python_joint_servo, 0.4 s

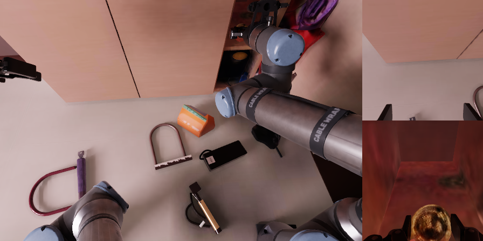R joints -63 -103 -115 8 71 10, 702 -223 304, 88 8 -47, 9 -100 0, 53. L joints -44 -53 -111 -86 69 41, 373 384 408, 47 -2 -88, 1 -100 3, 88. Camera 72 -8 754, 48 2 -88, 1 -100 -1
right.servo_j([-1.104, -1.794, -2.001, 0.132, 1.240, 0.181])
right.gripper.move(0.053)
left.servo_j([-0.775, -0.919, -1.944, -1.503, 1.212, 0.708])
left.gripper.move(0.088)

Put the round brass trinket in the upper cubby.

right.servo_j([-1.122, -1.858, -1.956, 0.151, 1.256, 0.174])
right.gripper.move(0.008)
